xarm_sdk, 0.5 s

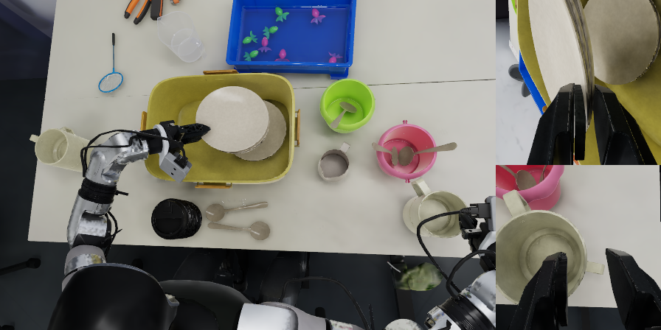R 169 -480 163, 58 4 -81, 6 -100 0, 34. L 340 28 165, 31 -72 -62, -29 55 -78, 8. Camera 149 -200 874, 16 18 -97, 1 -98 -18
right.set_servo_cartesian([169.2, -479.8, 163.5, -179.8, -35.6, 3.5])
right.set_gripper_position(342)
left.set_servo_cartesian([340.3, 28.5, 165.2, -128.3, -1.9, -154.9])
left.set_gripper_position(86)

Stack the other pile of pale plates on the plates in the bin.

right.set_servo_cartesian([169.1, -479.8, 163.4, -179.8, -35.6, 3.4])
right.set_gripper_position(346)
left.set_servo_cartesian([354.8, 1.5, 115.7, -136.5, -0.4, -160.4])
left.set_gripper_position(0)
